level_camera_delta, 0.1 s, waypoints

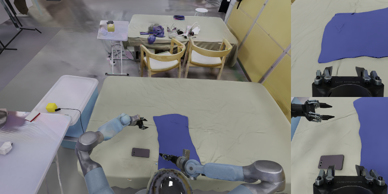R 147 1129 436, -49 69 53, 84 54 8, 50. L 35 1159 717, 61 72 33, 18 27 -95, 60. Camera 1269, 1 74 67, 100 -2 0

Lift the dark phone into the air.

R520470530510502525523 L470500440496504500515
